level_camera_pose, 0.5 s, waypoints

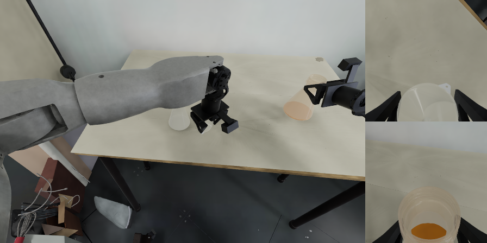R 449 383 500, -21 36 91, 98 0 22, 58. L 82 478 409, 0 100 1, -83 1 -56, 61. Camera 560, -1 74 67, 100 1 0
R612596375479536591598500522058 L521619352500600501417501444061

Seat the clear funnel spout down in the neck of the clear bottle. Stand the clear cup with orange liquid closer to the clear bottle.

R565596380453535581587500550055 L519602352531594483451500413057
